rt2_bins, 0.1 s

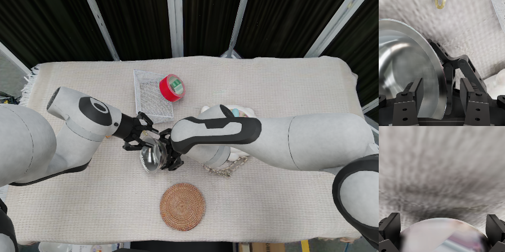R 432 143 17, -27 67 -70, -93 -37 0, 85. L 474 165 93, 1 -63 -77, 91 -32 27, 38. Camera 224 6 850, 38 4 -93, 9 -100 -1

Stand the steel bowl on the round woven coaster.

0 128 128 128 128 128 128 1 128 128 129 128 128 128 153
